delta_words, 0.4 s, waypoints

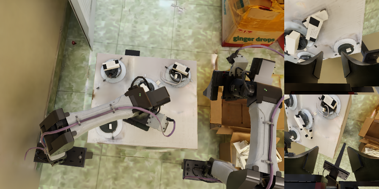R 275 847 233, -38 82 44, 92 35 14, 84. L -33 931 165, 4 100 -5, -41 -3 -91, 52. Camera 1037, 0 97 25, 100 0 0

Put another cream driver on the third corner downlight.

R right 0 tipaway 0 close 1 L right 50 up 8 away 17 tipnear 4 cw 23 tipright 2 open 1
